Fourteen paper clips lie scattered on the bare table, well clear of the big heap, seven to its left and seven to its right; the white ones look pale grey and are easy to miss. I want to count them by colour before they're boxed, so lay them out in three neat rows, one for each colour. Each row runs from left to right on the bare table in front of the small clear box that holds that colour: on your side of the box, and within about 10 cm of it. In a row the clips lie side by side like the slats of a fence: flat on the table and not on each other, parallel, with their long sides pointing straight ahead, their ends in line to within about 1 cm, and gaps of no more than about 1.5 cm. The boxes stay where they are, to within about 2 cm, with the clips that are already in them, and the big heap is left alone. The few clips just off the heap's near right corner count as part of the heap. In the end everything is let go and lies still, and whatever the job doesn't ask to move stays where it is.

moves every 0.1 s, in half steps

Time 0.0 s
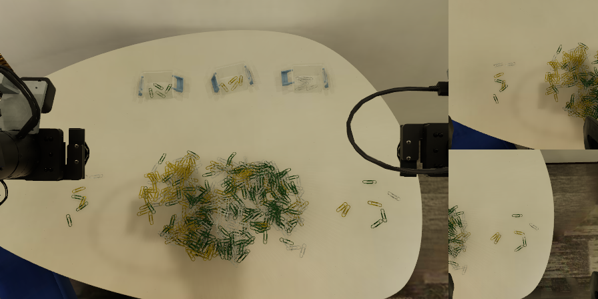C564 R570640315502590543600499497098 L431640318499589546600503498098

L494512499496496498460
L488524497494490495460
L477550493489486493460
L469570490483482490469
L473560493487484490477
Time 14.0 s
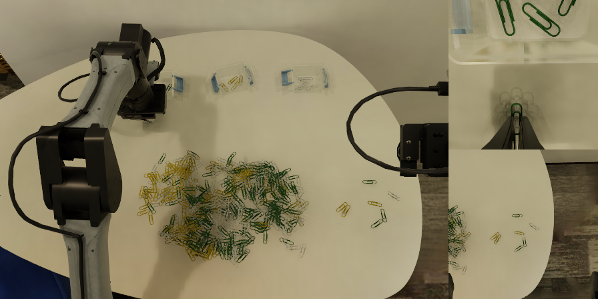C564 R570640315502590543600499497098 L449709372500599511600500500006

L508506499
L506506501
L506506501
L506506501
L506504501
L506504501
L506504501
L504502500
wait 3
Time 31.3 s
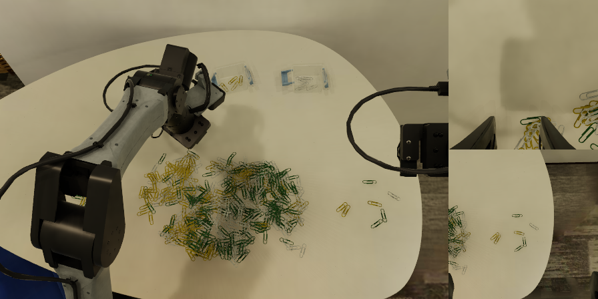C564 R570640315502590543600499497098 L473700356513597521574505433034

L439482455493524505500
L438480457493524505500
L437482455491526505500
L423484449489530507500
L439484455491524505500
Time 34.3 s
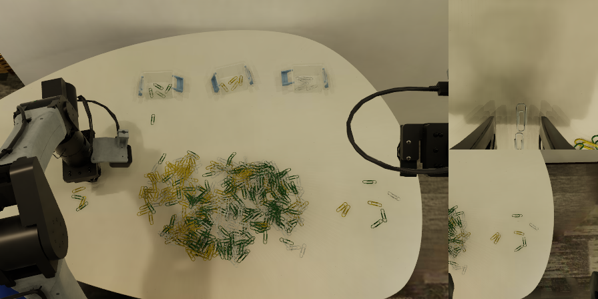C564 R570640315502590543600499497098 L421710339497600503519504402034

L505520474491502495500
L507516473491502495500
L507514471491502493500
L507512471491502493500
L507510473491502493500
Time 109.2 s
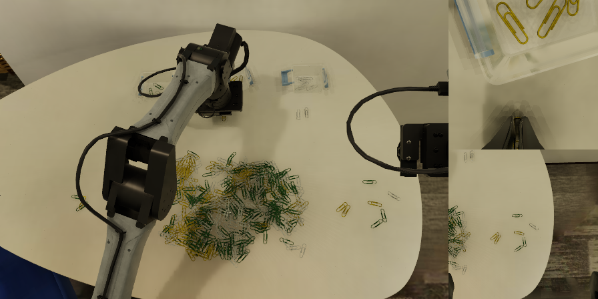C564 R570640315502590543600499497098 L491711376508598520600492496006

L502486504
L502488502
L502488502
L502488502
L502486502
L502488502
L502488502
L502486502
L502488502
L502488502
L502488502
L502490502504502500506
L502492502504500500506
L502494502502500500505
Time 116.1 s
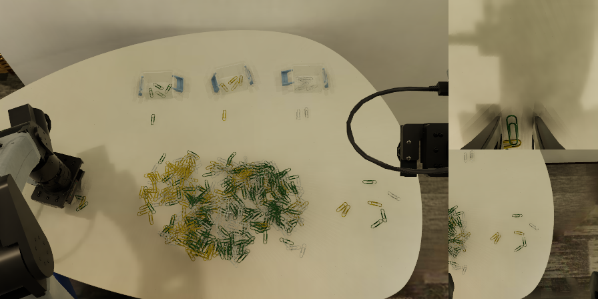C564 R570640315502590543600499497098 L411712327500600502527498596025

L502508480492498499500
L502508480492498499500
L502508480492498497500
L500508480492498497500
L502508480492500497500
L502508480492500497500
L502508480492500497500
L502508480492500497500
L502508480492500497500
L502508480492500497500
L502508480492500497500
L502506480492500497500
L502506482494500497500
L502506486494500499483
L501506490496500500483
L503506494498500500491
L504506502
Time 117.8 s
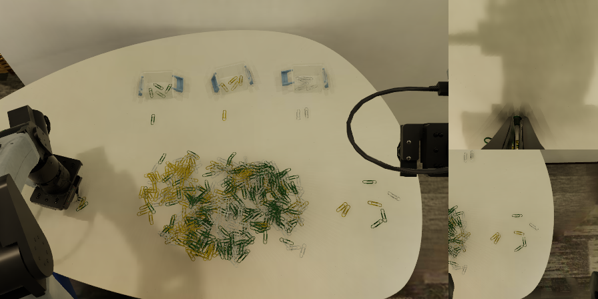C564 R570640315502590543600499497098 L411712325500600500526500596007

L504506502
L504506502
L504506502
L504506502
L502506502
L502506502
L502478502
L502450502
L505430507502510498500
L508414517506520501500
L524410539508536501500
L540410553510548501500
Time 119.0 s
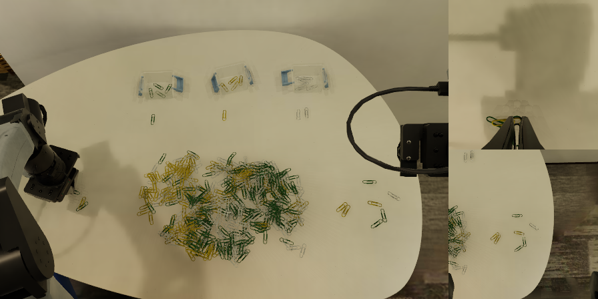C564 R570640315502590543600499497098 L412704328500600500534501594007

L555426568510556501500
L561448569506556501500
L547472548502542498500
L547488548500542498500
L548488554502544498500
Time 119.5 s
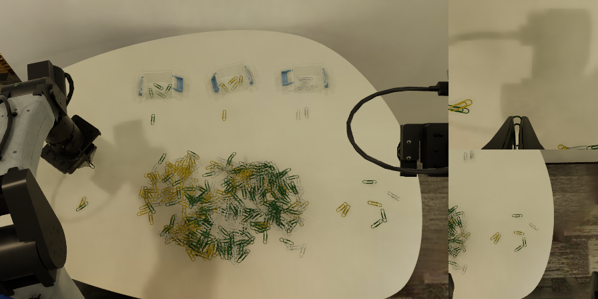C564 R570640315502590543600499497098 L421698340499600503560498580007

L540484555504538500500
L549482564506542501500
L551482564506544501500
L542482555506538501500
L546484557506542501500
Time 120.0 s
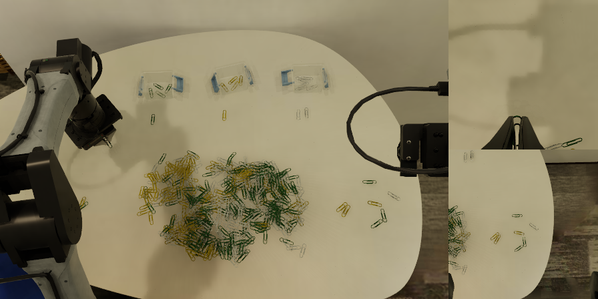C564 R570640315502590543600499497098 L430698353499600506578497563006

L550484560504544500500
L542482557506540501500
L548486560506542503500
L552488556504546502500
L544488553504540502500
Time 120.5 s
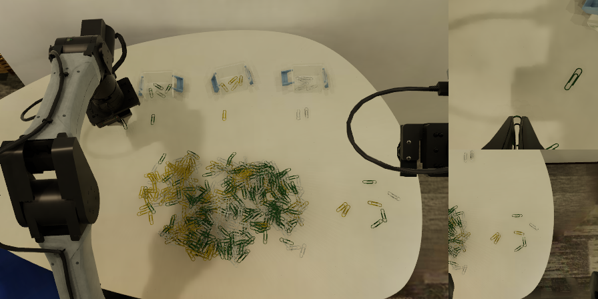C564 R570640315502590543600499497098 L438698365500600509591497542006

L547500551504544502500
L543506545502546504500
L532502538504538502500
L527510529504544504500
L520514518504548504500
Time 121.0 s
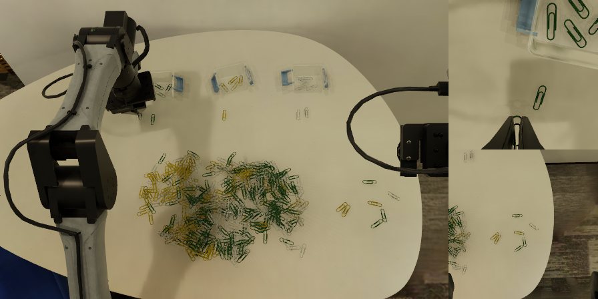C564 R570640315502590543600499497098 L444702372500600508598498519006

L516506520506540505500
L512510519508534503500
L510508519508528503500
L508508517508524503500
L507510513506516501500
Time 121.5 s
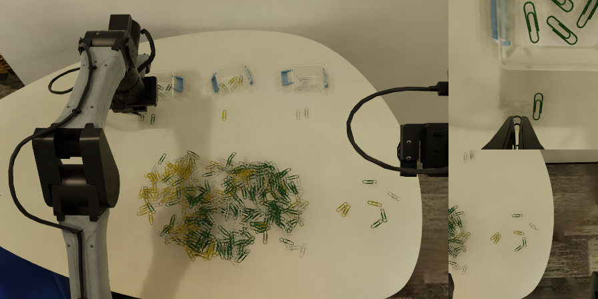C564 R570640315502590543600499497098 L445706373500600509600500502006

L507514509504512500500
L507512509504508500500
L507512511506506501500
L507512511506504501500
L507510509504504500500
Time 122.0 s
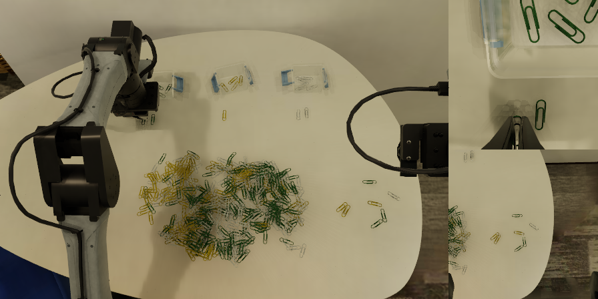C564 R570640315502590543600499497098 L445710373500600509600500500006

L507504513506504501500
L509500513506504501500
L507500509504504500500
L507498507
L507498507
L507498507
L507498507
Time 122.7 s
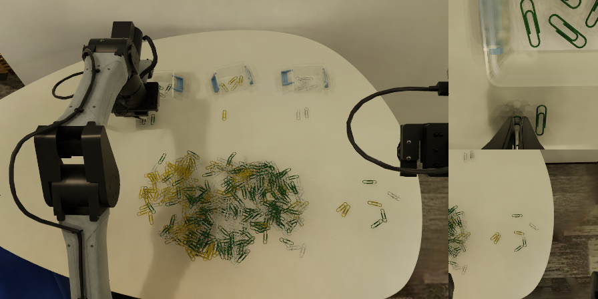C564 R570640315502590543600499497098 L445710374500600509600500500006

L507498507
L507496507
L507496507
L505496507
L505496507
L505496507
L503496506
L503496506
L503496506
L503496506
L503496506
L503494506
L503494506
L501494506
L501496506
L499494506
L499494506
L499494506
L499494506
L501496506504500500506
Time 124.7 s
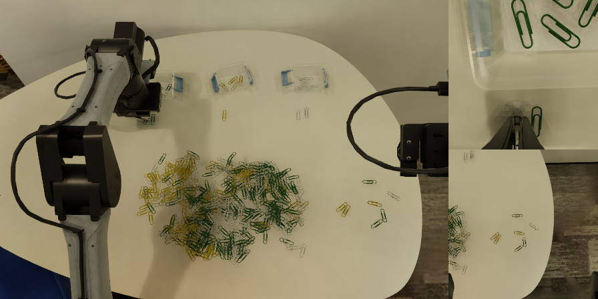C564 R570640315502590543600499497098 L446711374500600510600500498006

L499500506504500500506
L500502504
hold
L500480498
L500454500
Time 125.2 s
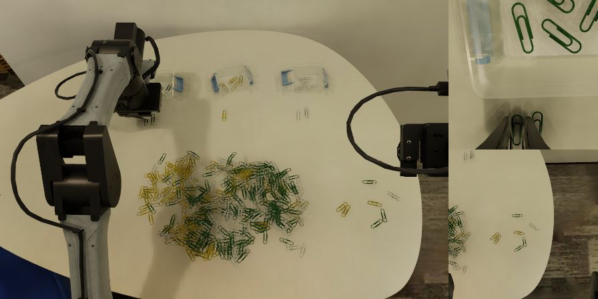C564 R570640315502590543600499497098 L446711374500599510600500498012

L492434485500502500500
L483420470498506500500
L468430440494508499507
L456428425496508500507
L451430420500508500500
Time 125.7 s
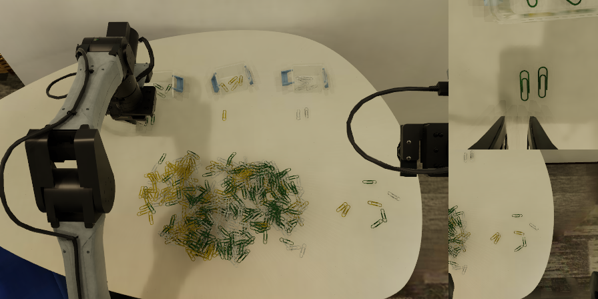C564 R570640315502590543600499497098 L443705366499600505600501494018

L446440426504508500500
L449454430504510498500
L453466434506510499500
L451468436506510499500
L451468434506510499500
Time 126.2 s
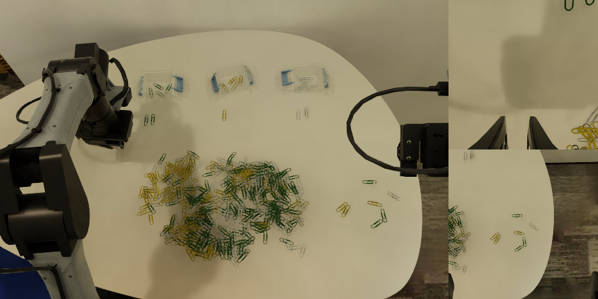C564 R570640315502590543600499497098 L433702350499600500599501489018

L453466438508510499500
L453468434508510501500
L451470432506512501500
L453472432506512501500
L451478432506512501500
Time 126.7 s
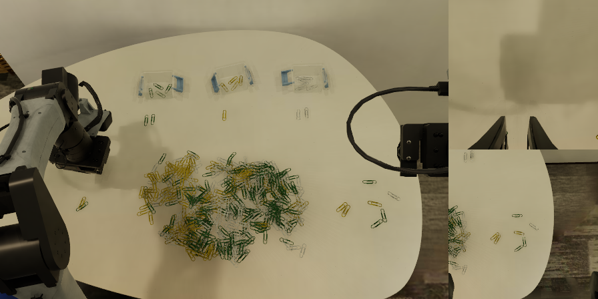C564 R570640315502590543600499497098 L424701335500600499599500484018

L453486432504512500500
L457490437504512500500
L472488461506510501500
L479496471506510501500
L484502480506510501500
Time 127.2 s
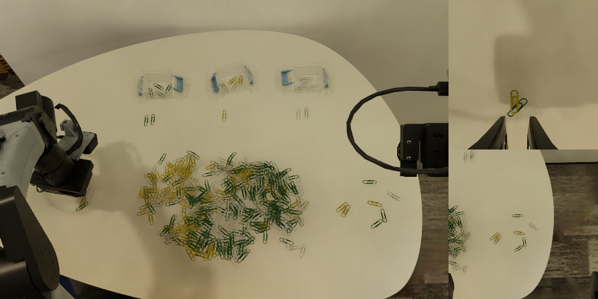C564 R570640315502590543600499497098 L417703324500600496598499479018

L483508476506510501500
L486500482506506501500
L489498493508504501500
L494496503510502501500
L496500502510500501500
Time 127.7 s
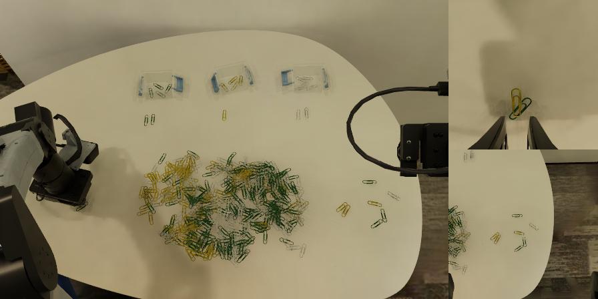C564 R570640315502590543600499497098 L416707322500600496597499475018

L496496500508500501500
L496496500506498501500
L496498500506498501500
L496500498
L496502496
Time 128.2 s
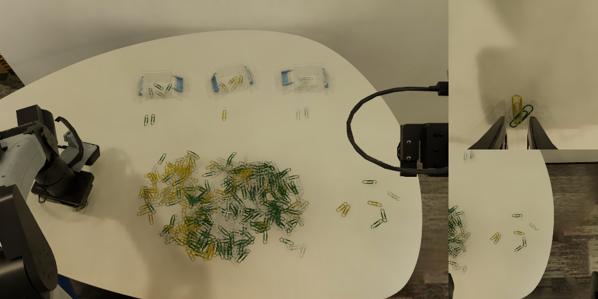C564 R570640315502590543600499497098 L416708322499600498597500474018

L496502498
L498500498
L499498494
L499498494
L499496492
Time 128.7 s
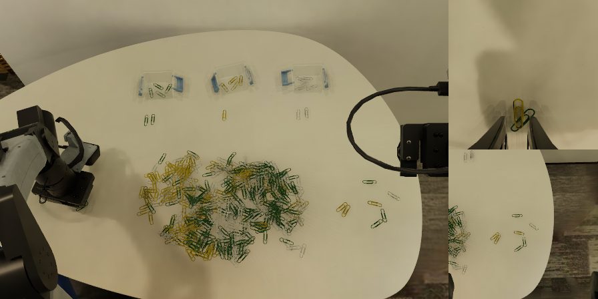C564 R570640315502590543600499497098 L416709323499600499597501474018

L499496494
L499496494
L499496492
L499496492
L499496494
L499496494
L499496494
L499496494
L499496494
L499496494
L498494496
L500494498
L502492500
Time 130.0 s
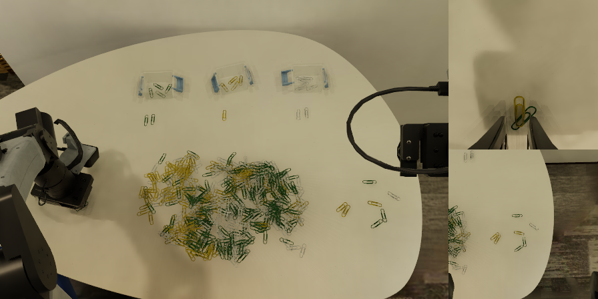C564 R570640315502590543600499497098 L415710322499600498597500475018

L502492500
L502492500
L502492500
L502492500
L502492502
L502492502
L502492502
L502492502
L502496502
L502502500
L502508500
L502510502
L502510504
L501510506
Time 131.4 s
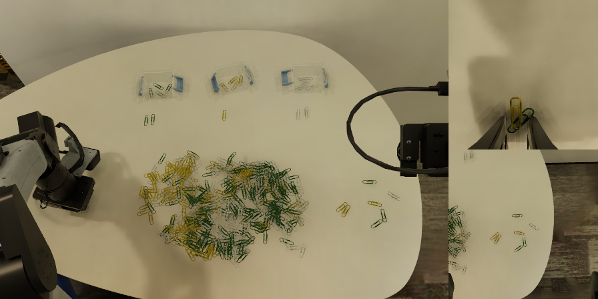C564 R570640315502590543600499497098 L415711321499600498597500475018

L501510506
L501510506
L501510506
L502510504
L502510504
L502510504
L502508504
L502508504
L502508504
L502508502
L502508502500500498489
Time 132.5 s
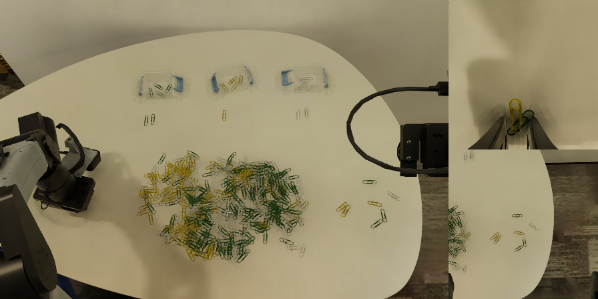C564 R570640315502590543600499497098 L416712321499600498597500475016

L502508500500500500489
L500508500500500500495
L500510500
L500510500
L500510500
L500510500
L500510500
L500510498
L500510498
L500510498
L500508498
L500510498
L500510498
L500510498
L500508500
L500510498
L500510498
L500510498
L500508498
L500510498
L500510498
L500510498
L500508498
L500508498
L500508498
L500510498
L500510498
L500510498498500500508
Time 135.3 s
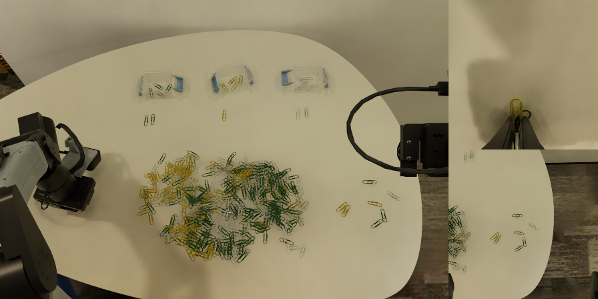C564 R570640315502590543600499497098 L416712321499600499597500475008

L500510498498500500508
L500510498498500500505
L502508498
L502508498
L504508498
L502508498498500498493
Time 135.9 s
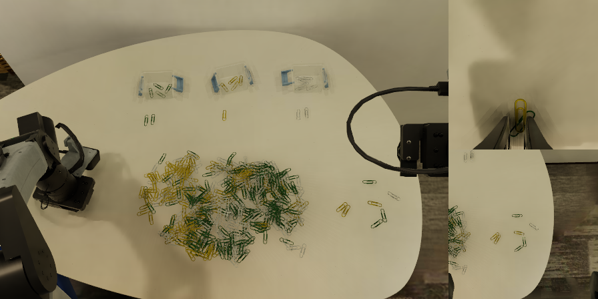C564 R570640315502590543600499497098 L415712321499600500597501475012

L502510498498500500493
L502508498
L500510498
L500510498
L498510498
L498510496
L498510496
L500510496
L500510496
L500510496
L498510496
L500510496
L500510496
L500498496
L498486496
L498468498
L498452500
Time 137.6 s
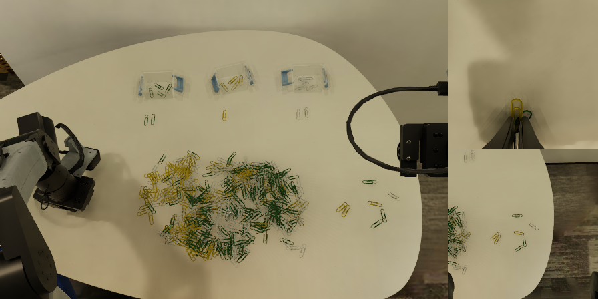C564 R570640315502590543600499497098 L416711321500600499597500475006

L498452500
L498460504
L498472500
L500500500500500500500
L500500500
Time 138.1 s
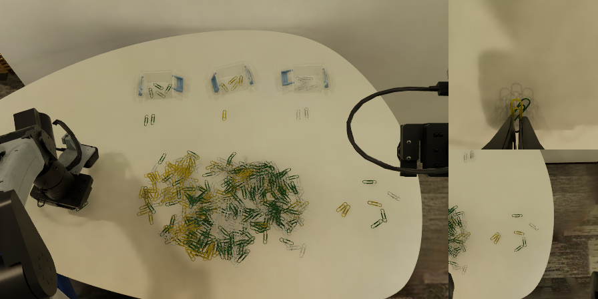C564 R570640315502590543600499497098 L416708321500600499597500475006

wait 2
L500496500
L500494502
L502482502
L502468502500496500500
L512438517504494498500
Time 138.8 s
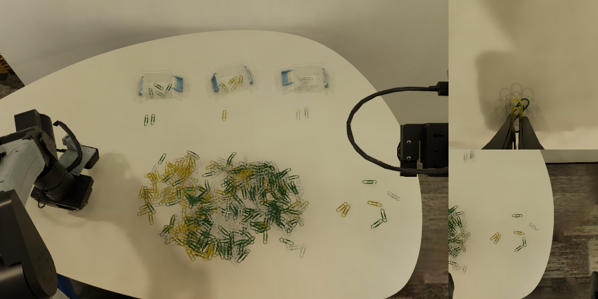C564 R570640315502590543600499497098 L416708321500600498597499476006

L522408535506492499500
L538408555510492497500
L558424561509492495500
L568448554503490492500
L551470532499490494500
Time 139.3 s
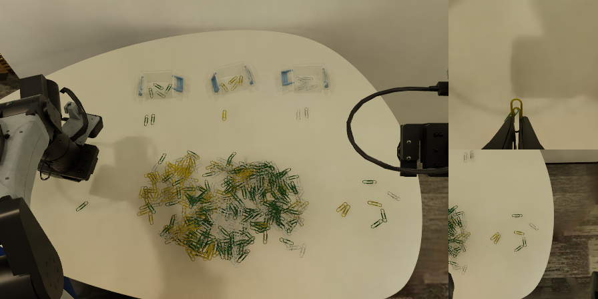C564 R570640315502590543600499497098 L423694332500600507597502477006

L550488536497488494500
L554500540497488494500
L566502558499490494500
L555500548501492494500
L557498547503490494500
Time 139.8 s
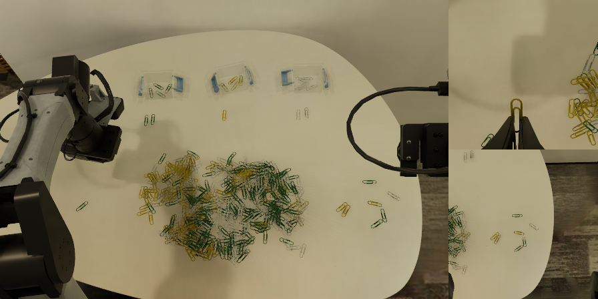C564 R570640315502590543600499497098 L433694341502600507598500480006

L559496549502488496500
L570496560504488496500
L559498549502492496500
L558500543502490496500
L559500545502488496500
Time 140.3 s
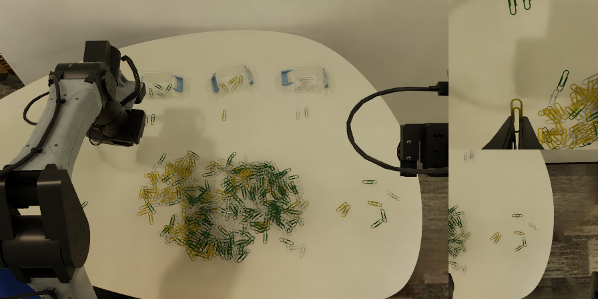C564 R570640315502590543600499497098 L444694350503599511599499483006

L570500554504488496500
L562500543502492496500
L564502539502492496500
L564500539502490496500
L575500549502488496500
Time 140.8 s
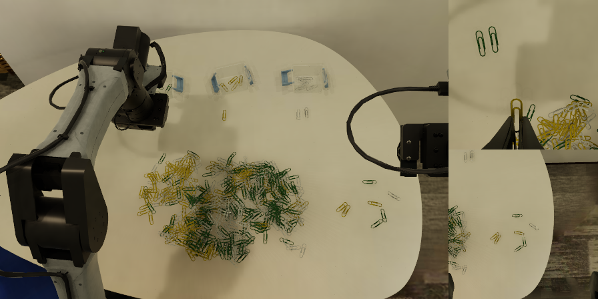C564 R570640315502590543600499497098 L456693359505599515599497486006

L562502535500490498500
L565504531500490498500
L565504529500490498500
L576502541502490498500
L563504531502492498500
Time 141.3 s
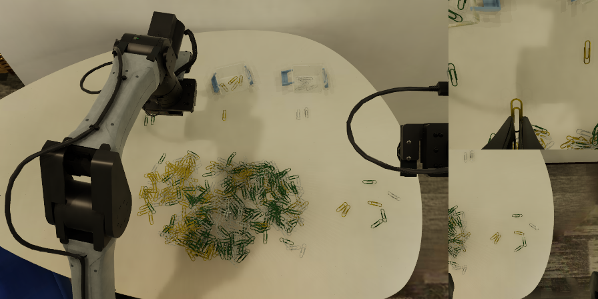C564 R570640315502590543600499497098 L470693367507598518599495488006

L564512525500490500500
L564518523500490500500
L573520534502488500500
L558520525502492500500
L547530515500490500500
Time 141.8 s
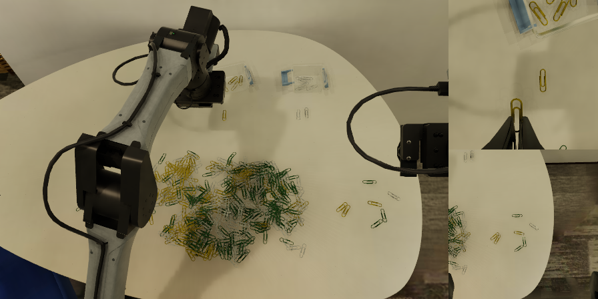C564 R570640315502590543600499497098 L483696372509598520599493490006

L531536511500490500500
L530538515502490500500
L520540518504490500500
L517538514504492502500
L511534509502494502500
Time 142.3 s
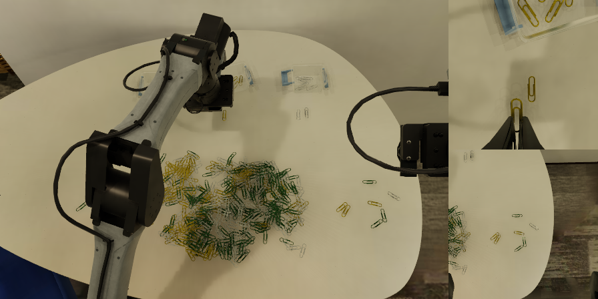C564 R570640315502590543600499497098 L487700373509597520600492494006

L505534507502494502500
L503536506
L504536504
L503528506
L503528506
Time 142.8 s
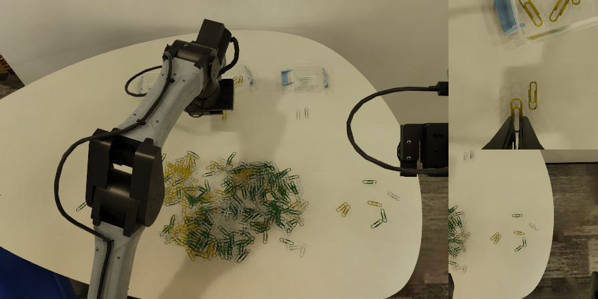C564 R570640315502590543600499497098 L487704373509597521600492495006

L504528504
L504524504
L503518506
L504518504
L502518502
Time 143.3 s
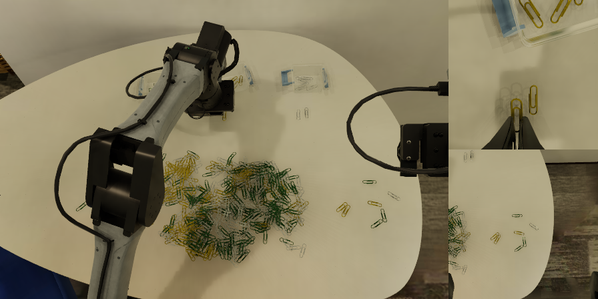C564 R570640315502590543600499497098 L487705373509597522600491496006

L502518500
L502518500
L502518500
L502518500
L502518500
L502518500
L502516500
L502516502
L502516500
L502514500
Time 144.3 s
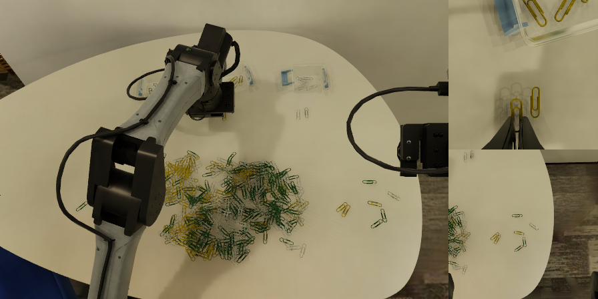C564 R570640315502590543600499497098 L487707373508597521600492496006

L502506500
L502504502
L502506500
L502504500
L502504502
L502506500
L502504500
L502506500
L502504500
L502506500
L502506500
L502506500
L502512500
L502524498
L502530496
L500526496
L502512500
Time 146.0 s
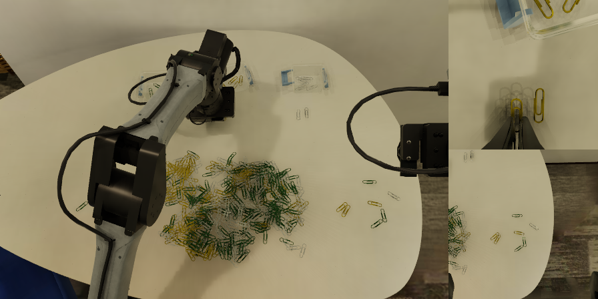C564 R570640315502590543600499497098 L487710372508598521600493497006

L504504504
L502502502
L502504502
L502504500
L502504500
hold
L502504500
hold
L500504500
L502504500
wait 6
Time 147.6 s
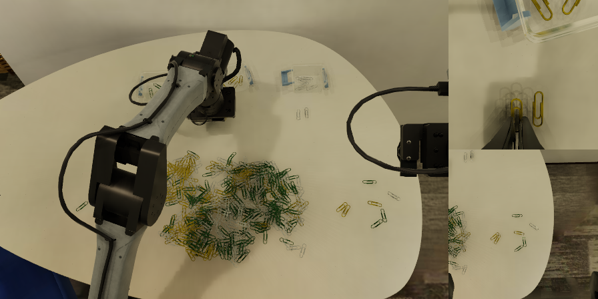C564 R570640315502590543600499497098 L487711373508598521600493497006

hold
hold
L500496502
hold
L500496502
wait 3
L500500502500500500506
L500502502500500500506
L500504502500500500505
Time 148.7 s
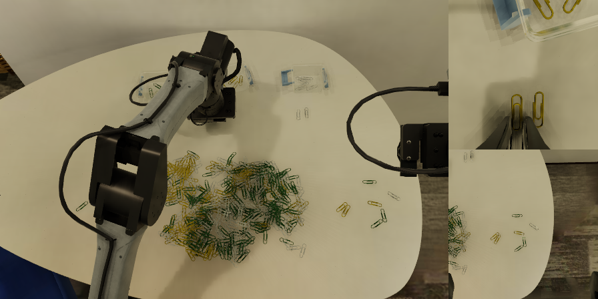C564 R570640315502590543600499497098 L487711372507598521600493497011

L500504502
L500480502
L500458502
L485436490500506502500
L469424474495512506500
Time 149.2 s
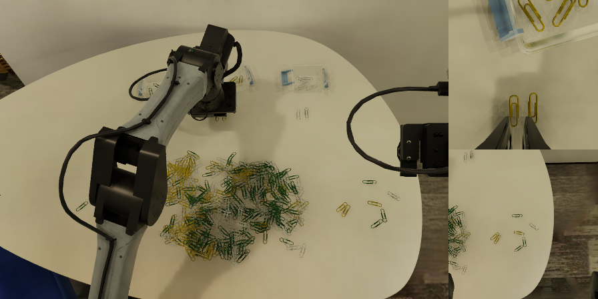C564 R570640315502590543600499497098 L487708373508597521600493496012

L443436453493516507522
L430430444495522508522
L416430440499522506512
L438442461502518502500
L442460459502520502500
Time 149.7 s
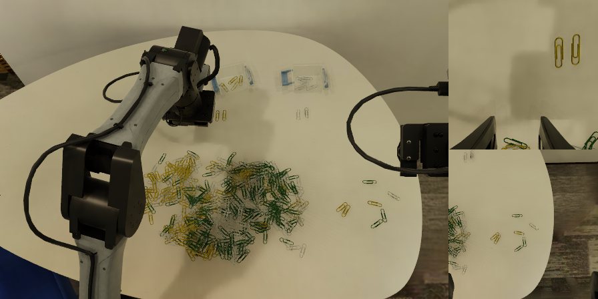C564 R570640315502590543600499497098 L475701364504599515599498488033

L443474455500522502500
L430478442498526502500
L446470462502520500500
L443466466504520498500
L444468464504524498500
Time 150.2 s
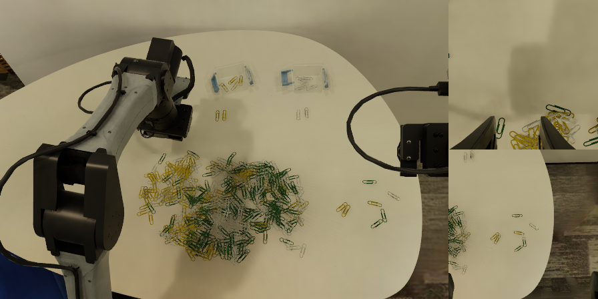C564 R570640315502590543600499497098 L463701355502599511598500478033

L434474446500526500500
L450474458502522500500
L448474460502522498500
L447476456502524498500
L436478445500526500500
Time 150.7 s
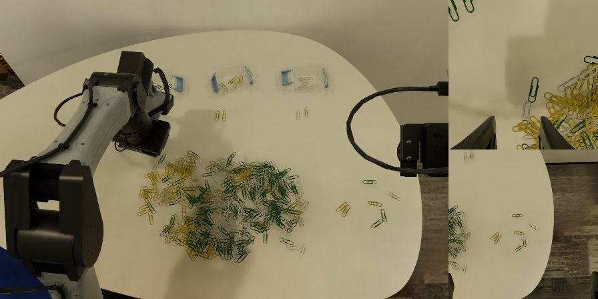C564 R570640315502590543600499497098 L451701346501600508595501468033

L450476458502522498500
L450476458502522498500
L447478454500524500500
L436482441498526500500
L451480452500522498500
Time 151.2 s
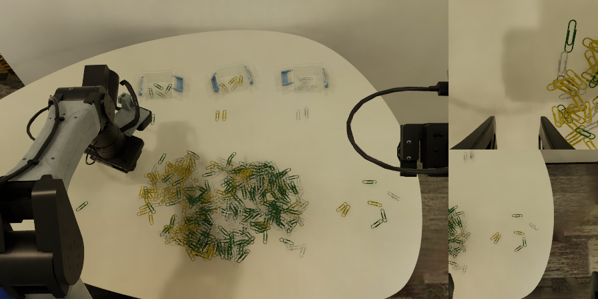C564 R570640315502590543600499497098 L439700338500600506591502459033

L449482450498524500500
L450484446498526500500
L439486435494528499500
L450484444496522500500
L450488446496524500500
